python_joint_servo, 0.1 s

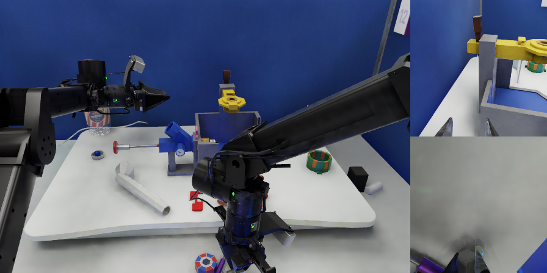R joints 51 102 65 -52 -2 120, 189 -57 -34, -4 4 -100, -93 -35 3, 12. L joints -3 143 127 -1 70 18, 590 83 154, 23 -97 -9, -97 -23 0, 28. Camera -209 29 465, 88 -6 -48, -7 -100 0
right.servo_j([0.882, 1.772, 1.136, -0.902, -0.028, 2.086])
right.gripper.move(0.012)
left.servo_j([-0.054, 2.490, 2.214, -0.012, 1.225, 0.311])
left.gripper.move(0.028)

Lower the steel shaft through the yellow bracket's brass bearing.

right.servo_j([0.880, 1.766, 1.139, -0.911, -0.028, 2.085])
right.gripper.move(0.000)
left.servo_j([-0.057, 2.482, 2.209, -0.018, 1.221, 0.317])
left.gripper.move(0.029)
